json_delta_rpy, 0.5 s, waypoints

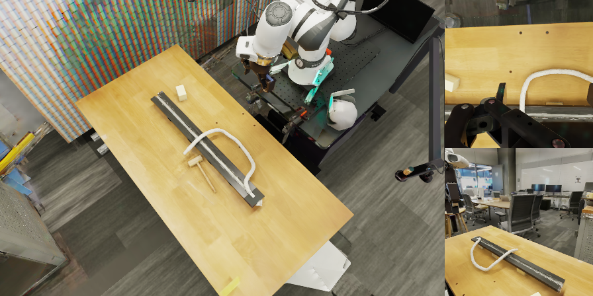R 364 22 329, -3 -16 -99, 7 98 -17, 88. Camera 921 496 1218, -30 -35 -89, -76 65 0

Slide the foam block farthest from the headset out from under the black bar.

{"arm": {"position": {"x": 57.8, "y": -174.5, "z": -111.4}, "rotation": {"roll": 4.4, "pitch": -1.0, "yaw": -8.0}}}
